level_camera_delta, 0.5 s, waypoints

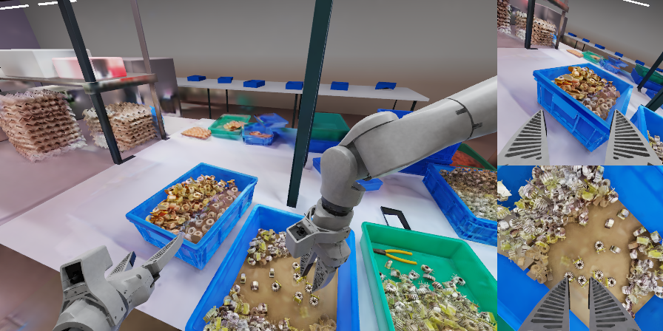R 156 507 297, -6 100 -2, -39 0 92, 35. L -233 430 332, 0 38 92, 94 -32 13, 119. Base. Camera 594, 0 50 87, 100 0 0

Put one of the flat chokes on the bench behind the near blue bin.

R478519489499494501501 L500500500 B500500500
